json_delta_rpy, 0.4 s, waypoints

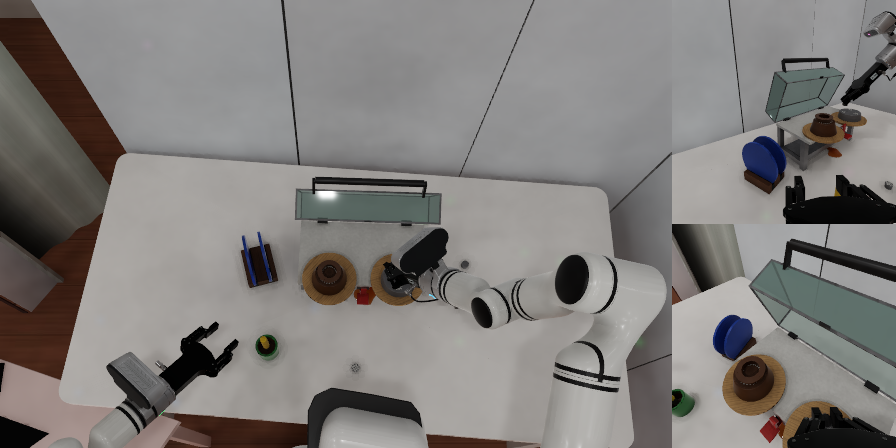R 423 -90 173, 47 39 -79, 65 -76 1, 15. L 279 239 163, 71 -59 -38, -64 -77 0, 44. Camera 35 32 1284, 39 -1 -92, 0 -100 1

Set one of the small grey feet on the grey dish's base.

{"right": {"position": {"x": 0.0, "y": 2.0, "z": -12.0}, "rotation": {"roll": 0.0, "pitch": 0.0, "yaw": 0.1}, "grip": 0.16}, "left": {"position": {"x": -0.2, "y": -0.2, "z": -0.3}, "rotation": {"roll": 0.1, "pitch": 0.0, "yaw": 0.0}, "grip": 0.72}}
